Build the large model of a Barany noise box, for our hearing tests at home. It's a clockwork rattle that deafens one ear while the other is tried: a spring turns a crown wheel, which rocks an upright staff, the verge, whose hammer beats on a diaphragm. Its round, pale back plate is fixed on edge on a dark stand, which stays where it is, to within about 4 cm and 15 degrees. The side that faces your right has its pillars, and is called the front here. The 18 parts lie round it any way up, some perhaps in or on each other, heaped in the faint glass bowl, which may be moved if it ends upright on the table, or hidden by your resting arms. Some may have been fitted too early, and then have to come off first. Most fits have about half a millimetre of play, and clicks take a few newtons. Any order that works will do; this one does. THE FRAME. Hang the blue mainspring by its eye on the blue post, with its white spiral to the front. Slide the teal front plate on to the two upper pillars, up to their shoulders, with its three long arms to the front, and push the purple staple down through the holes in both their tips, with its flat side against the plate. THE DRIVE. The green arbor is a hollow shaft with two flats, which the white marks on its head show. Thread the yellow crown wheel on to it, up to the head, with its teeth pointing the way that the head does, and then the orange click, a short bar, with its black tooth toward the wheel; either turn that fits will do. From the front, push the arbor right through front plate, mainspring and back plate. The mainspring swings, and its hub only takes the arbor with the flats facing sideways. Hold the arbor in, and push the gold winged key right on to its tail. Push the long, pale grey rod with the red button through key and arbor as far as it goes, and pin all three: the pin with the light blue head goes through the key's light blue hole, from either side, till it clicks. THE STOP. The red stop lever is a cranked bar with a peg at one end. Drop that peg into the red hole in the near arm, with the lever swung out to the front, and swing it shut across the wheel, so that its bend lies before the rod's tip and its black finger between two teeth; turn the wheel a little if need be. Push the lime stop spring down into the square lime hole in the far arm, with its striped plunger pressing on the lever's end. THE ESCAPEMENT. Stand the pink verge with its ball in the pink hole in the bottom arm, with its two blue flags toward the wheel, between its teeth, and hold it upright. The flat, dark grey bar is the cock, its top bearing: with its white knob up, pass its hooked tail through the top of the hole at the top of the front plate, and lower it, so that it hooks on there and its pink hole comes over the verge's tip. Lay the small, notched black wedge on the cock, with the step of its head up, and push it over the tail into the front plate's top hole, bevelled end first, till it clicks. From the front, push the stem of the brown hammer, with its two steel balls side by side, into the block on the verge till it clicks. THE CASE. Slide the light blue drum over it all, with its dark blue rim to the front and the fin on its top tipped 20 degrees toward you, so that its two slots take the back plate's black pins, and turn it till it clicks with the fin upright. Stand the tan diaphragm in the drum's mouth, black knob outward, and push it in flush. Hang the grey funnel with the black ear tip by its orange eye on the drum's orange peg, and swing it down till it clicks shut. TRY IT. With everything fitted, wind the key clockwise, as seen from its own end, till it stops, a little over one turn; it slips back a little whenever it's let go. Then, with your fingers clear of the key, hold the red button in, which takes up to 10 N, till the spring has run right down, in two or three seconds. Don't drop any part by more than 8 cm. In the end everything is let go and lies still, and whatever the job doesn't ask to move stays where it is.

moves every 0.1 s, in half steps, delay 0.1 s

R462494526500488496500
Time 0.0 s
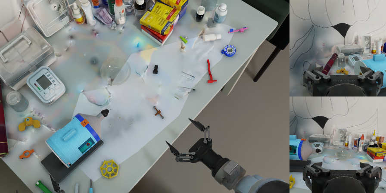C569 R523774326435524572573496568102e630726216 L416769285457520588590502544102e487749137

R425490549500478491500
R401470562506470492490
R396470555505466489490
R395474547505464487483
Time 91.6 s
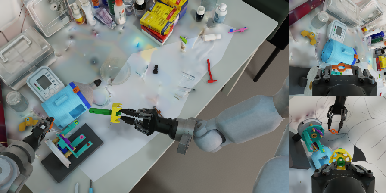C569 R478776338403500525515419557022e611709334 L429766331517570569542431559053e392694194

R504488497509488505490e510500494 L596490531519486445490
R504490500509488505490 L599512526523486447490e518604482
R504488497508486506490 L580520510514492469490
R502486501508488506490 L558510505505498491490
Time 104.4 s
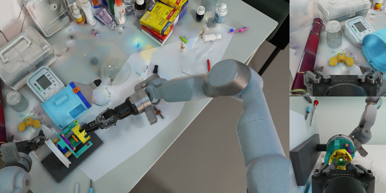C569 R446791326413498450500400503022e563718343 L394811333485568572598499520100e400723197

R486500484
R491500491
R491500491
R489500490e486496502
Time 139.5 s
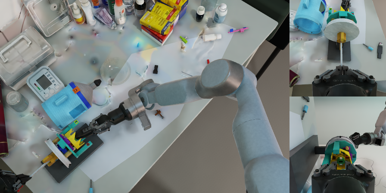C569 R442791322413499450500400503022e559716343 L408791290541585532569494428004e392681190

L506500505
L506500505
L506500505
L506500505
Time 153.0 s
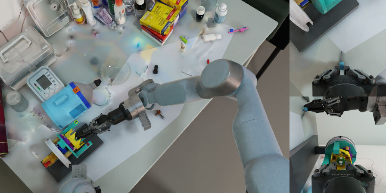C569 R442791322413499450500400503022e558716343 L454817281500599517600499507011e396690223

L498462504
L499456506509494482490e483466444
L497454505517486466490e475470395
L479458501521478459490
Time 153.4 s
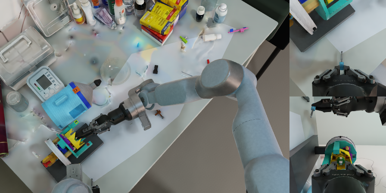C569 R442791322413499450500400503022e558716343 L454809282511597523598487511011e394686212

L485462499522476453490
L471464499523474451490
L463466501524474454490
L455470500522474453490
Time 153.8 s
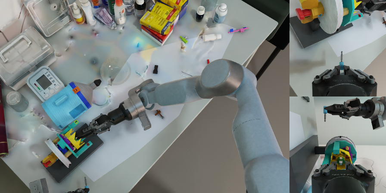C569 R442791322413499450500400503022e558716343 L452802282535585540587454520011e392686187

L456470502523474451490
L445476506524472454490
L445478506521474455490
L449482508522474453490
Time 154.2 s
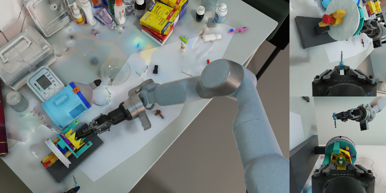C569 R442791322413499450500400503022e558716343 L444793283555555563556420522011e395690173

L450484510522472453490
L459494510521474455490
L464492518522476453490
L474498520521478455490
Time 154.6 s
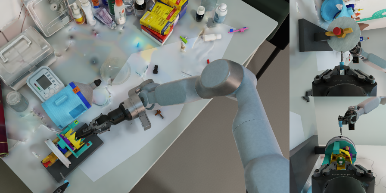C569 R442791322413499450500400503022e558716343 L438789286556526579523404515011e395696176

L478504525522476457490e508582542
L489506535513486475490e510562530
L494510542503496495490
L489494535
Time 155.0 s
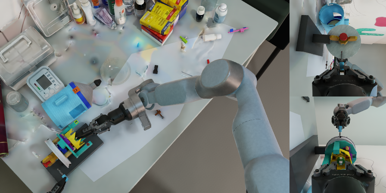C569 R442791322413499450500400503022e558716343 L436789291549504587498400506011e395707184

L496496512
L495500502
L495500502
L495500502
hold
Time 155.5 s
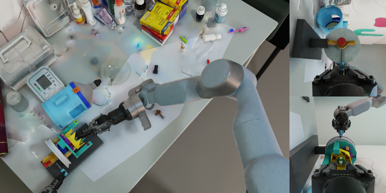C569 R442791322413499450500400503022e558716343 L435789294549504587499400505011e395708186

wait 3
L500500504
L502502510503500499490
L504502513
L507502513504500500490
L501502507
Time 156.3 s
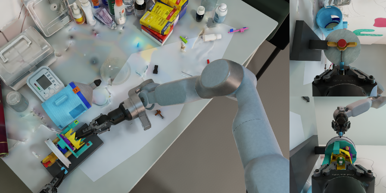C569 R442791322413499450500400503022e558716343 L435789296549502587499400503011e395709187

L499502506
L497500505
L497498505
L497498505
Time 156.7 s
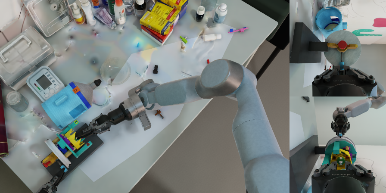C569 R442791322413499450500400503022e558716343 L435789297549502587499400503011e395710188

L495500506
L494500508
L495500506
L497500505
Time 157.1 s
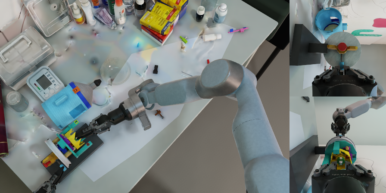C569 R442791322413499450500400503022e558716343 L434789298549502587499400503011e395710189

hold
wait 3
L495500504
L492500507
L488500510501500503490
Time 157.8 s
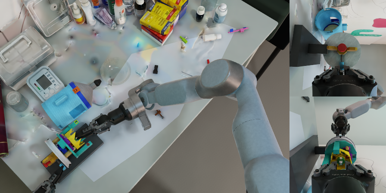C569 R442791322413499450500400503022e558716343 L433789299549502587499400503011e395711190

L491502509
L491500509
L489500508502500501490
L490500506
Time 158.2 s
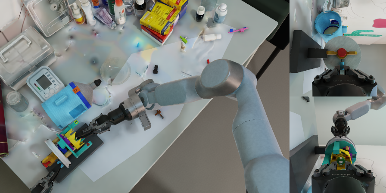C569 R442791322413499450500400503022e558716343 L431789301549502587500400502011e395711191

L490500506
L489500508501500503490
L489500508
L493500505
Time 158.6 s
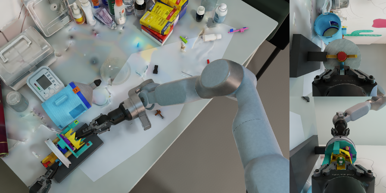C569 R442791322413499450500400503022e558716343 L430789302550502587500400502011e395712192

L494500504
L494500504
L494500504
L494500504
L494500504
L494500504
L494500504
L494500504
L494500504
L494500504
L494500504
L494500504
R500498500500500500514 L494500504502500501515
R500498500500500500508 L494500504502500501515
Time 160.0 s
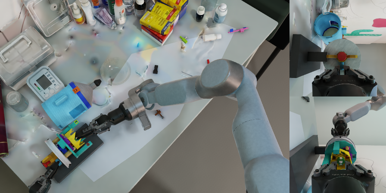C569 R442791321414499450500400503024e558716343 L430790302550501587500400501012e396712193

R501500503500500500505 L494500504502498501513
R501502507
R501502507 L504500497
R502502505 L504500497
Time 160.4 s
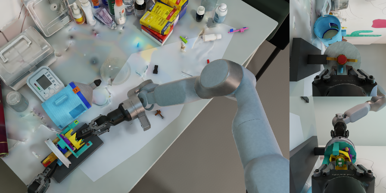C569 R441791321414498449500400503029e558716343 L428790303549501587501400501025e396712193

R503500504
hold
hold
hold
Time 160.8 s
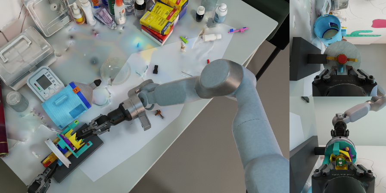C569 R442791321414499450500400503029e559716343 L428790303549501587501400501025e396712192

hold
R512500513 L492500485
R524500523 L483498471
R548502538 L466502449
R562502545 L458502433
R567506545517484489500 L469506455
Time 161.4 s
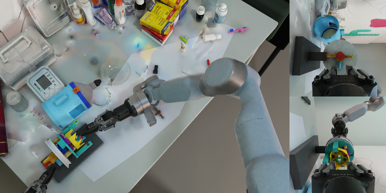C569 R450790327414498449500400503029e561713345 L424788294550500587500400500025e395711190

R564506542532468476500 L485506486
R568490560540466475500
R583492562540466475500 Le503502490
R595498560537470476500 Le502502487
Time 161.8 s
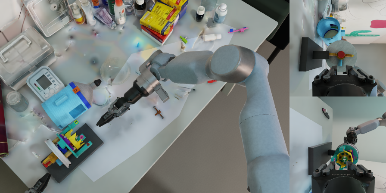C569 R466792336431527433485404477029e563700348 L423789292550500587500400500025e395710187

R593496561536472478500 L496500500
R598496559533474479500 L496502498
R596496558531476480500
R597498556530478481495
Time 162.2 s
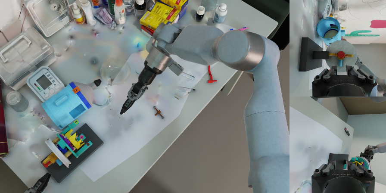C569 R484791346449550430479414454029e565687349 L422789292549501587501400500025e396711187

R596498554529478483495
R599498553529478483500e500442496
R598500554529478483500e498442495
R599504553528478481500
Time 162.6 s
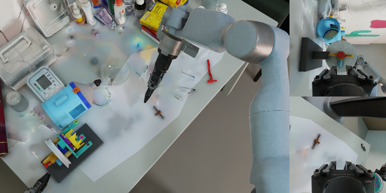C569 R507791359470572438478431431025e567675348 L422789292549501587501400500025e396711186

R597504552527478482500
R598504550529478483500
R600506551529478483500
R599508548529478483500
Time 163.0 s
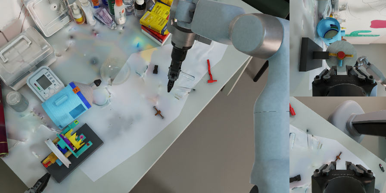C569 R527792370489587451482450415025e569665347 L422789292549501587501400500025e396711186

R599512548531476482500
R598516546532474481495
R595520542532474481495
R587530536536470478500
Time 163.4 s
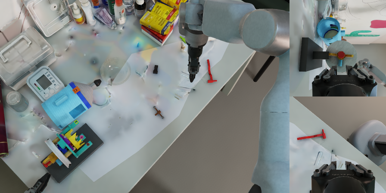C569 R545795380507595471492471405022e572659345 L422789292549501587501400500025e396711186

R582538528538468474500
R554550508528474481500
R535558498519482485500
R517540493509490491500e474514507
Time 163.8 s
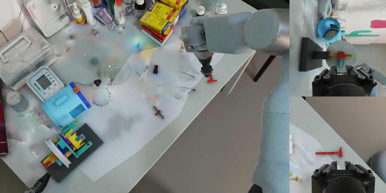C569 R559804387525597500509498400020e571656344 L422789292549501587501400500025e396711186

R505516491e481504502
hold
hold
hold
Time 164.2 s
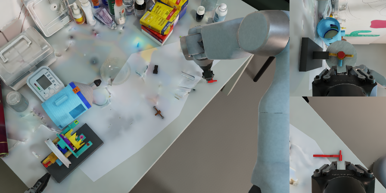C569 R560807386527596501510498401020e569658345 L422789292549501587501400500025e396711186

hold
R502516501498500499515
R505528498498500499515
R506534496498500499511
R502522496
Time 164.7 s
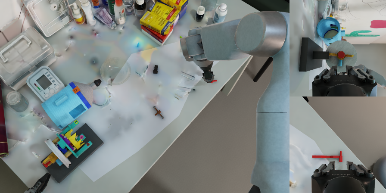C569 R561811386528596500511497401034e568660345 L422789292549501587501400500025e396711186

R503518499
R500516500
R503518499e489514503
R503516499
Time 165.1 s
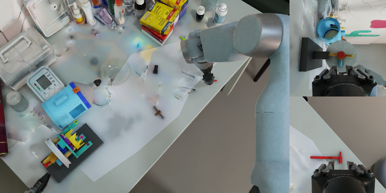C569 R562813386527596500511497401034e567663346 L422789292549501587501400500025e396711186

R504510500
R503510499
R503514499
R503512499
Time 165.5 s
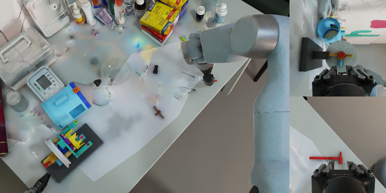C569 R563816386528596500511497401034e566664346 L422789292549501587501400500025e396711186

R498506499498500499466
R497502501500500500466
R496502498500500500476
R497502496500500500491
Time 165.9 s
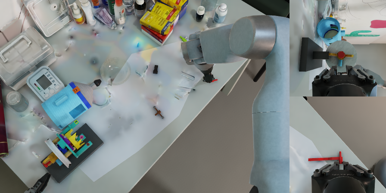C569 R563816387528596500511497401010e566665347 L422789292549501587501400500025e396711186

R499502497500500500491
R499502497500500500491
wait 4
R499492497
R499484497
R502470501
R505458507
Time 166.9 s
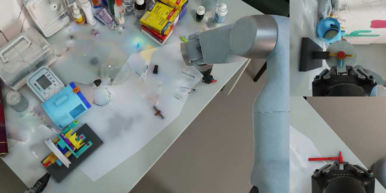C569 R562815385527596500511496401010e567663346 L422789292549501587501400500025e396711186

R487440498496500521491
R469424486493498541491
R448424474492500546491
R425434457491500545491e610468464
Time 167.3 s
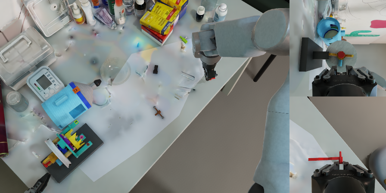C569 R556802382506600495513495401010e581654341 L422789292549501587501400500025e396711186

R412442448491500540491e592484469
R407448448493500537491
R400452445494498533491
R402456446494498533491
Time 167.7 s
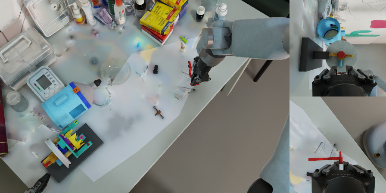C569 R538792371480597489515492401010e596651336 L422789292549501587501400500025e396711186

R402458446495498531491
R404460446494500529491
R401464443494498529491
R401466443494498529491
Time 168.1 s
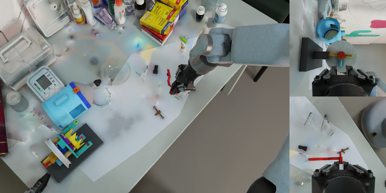C569 R518784360459590485518492402010e601652335 L422789292549501587501400500025e396711186

R403470439495498527491
R403472439495498527491e510532507
R404476437493498528491e505538512
R403478439493498528491
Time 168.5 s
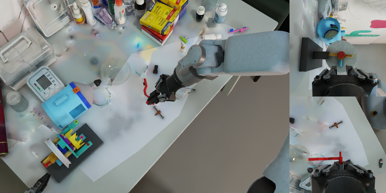C569 R498779348443580481520492402010e602657336 L422789292549501587501400500025e396711186

R403480439494498529491
R402482437494498529491
R406488434492498529491
R404490433493496532491e466558527
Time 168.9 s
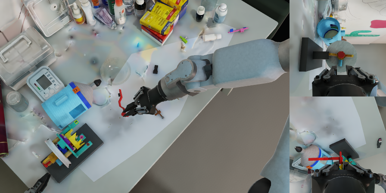C569 R477774336427565478522492403010e597665341 L422789292549501587501400500025e396711186

R406498434493496537491e460576529
R405502436491498540491
R422524442490498542491
R434538448489498544491
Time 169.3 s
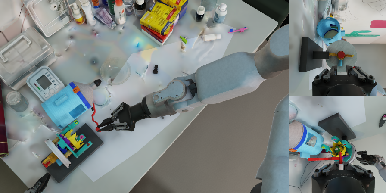C569 R458773323412538473527494404010e588680346 L422789292549501587501400500025e396711186

R459552466493500523491e473612504
R473552477e496584495
R483520498
R495508502
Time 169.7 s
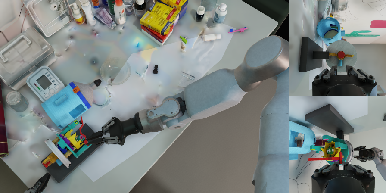C569 R452782317408528472527493404010e583696347 L422789292549501587501400500025e396711186

R500502504
hold
hold
hold
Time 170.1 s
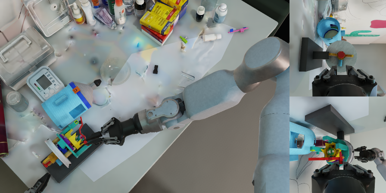C569 R452782318408528472527494404010e583697347 L422789292549501587501400500025e396711186

hold
R502504501502498501491
R503510504504496502491
R503512504e517526493
R504512502e525532490
R501508503
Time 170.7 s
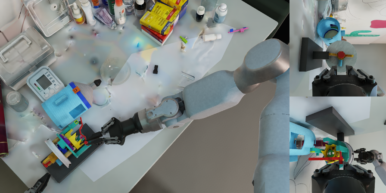C569 R452784318409528471529496405010e584699346 L422789292549501587501400500025e396711186

R501506503
R502508501
R500510500e518526491
R500508500e518524491
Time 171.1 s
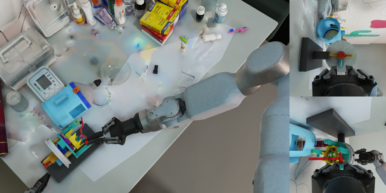C569 R452786318409528471529496404010e586702346 L422789292549501587501400501025e396711186

hold
hold
hold
R500502500501492503491
R500508500503486504491
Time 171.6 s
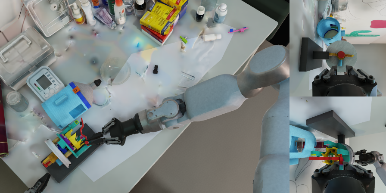C569 R452786318409527469531496405010e586705345 L422789292549501587501400501025e396711186

R499508502502480501491
R499506502500478500491e496520495
R499502502502478501491e496524494
R499504502500480500491
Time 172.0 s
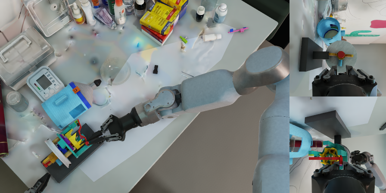C569 R452787318414527456545497411010e584706345 L422789292549501587501400501025e396711186

R499504502500478500491
R499502502500476500491
R499504502502480501491e481524497
R499504502503482499491e486528493
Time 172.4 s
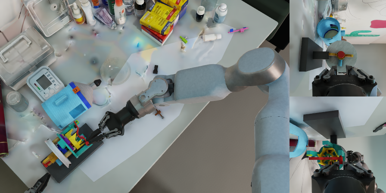C569 R452787318423527442559497419010e579709345 L422789292549501587501400501025e396711186

R499506502498486499491
R499506502500486500491
R499508502500486500491
R499506502500486500491
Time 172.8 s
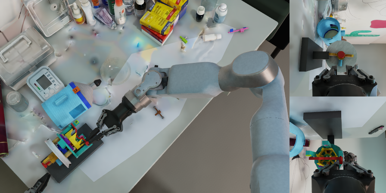C569 R452787318429527434567497426010e576713344 L422789292549501587501400501025e396711186

R499504502500492500491e492520494
Re503518495
hold
hold
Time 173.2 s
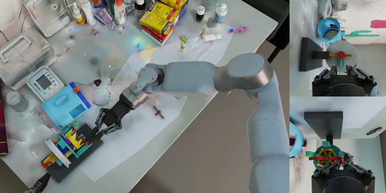C569 R452788318432527432570497429010e574715344 L422789292549501587501400501025e396711186

hold
R500502500502500501491
R500502500501502503491
hold
Re506510496
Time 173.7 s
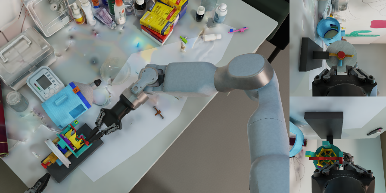C569 R452788318431526432570498428010e574715344 L422789292549501587501400501025e396711186

Re505510496
hold
hold
hold
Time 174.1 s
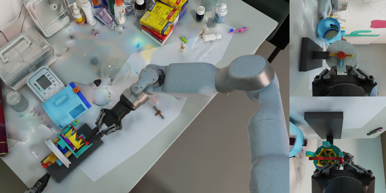C569 R452788318431526432570498428010e575716343 L422789292549501587501400501025e396711186

R500500500502500501515
R500500500500500500515
R500500500500500500513
hold
hold
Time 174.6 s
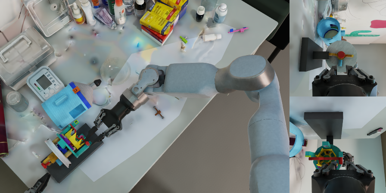C569 R452788318431526433569498428024e576716343 L422789292549501587501400501025e396711186

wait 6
R514494512
R528490525
R542484546499510497500
R550482557499518493500e577486490
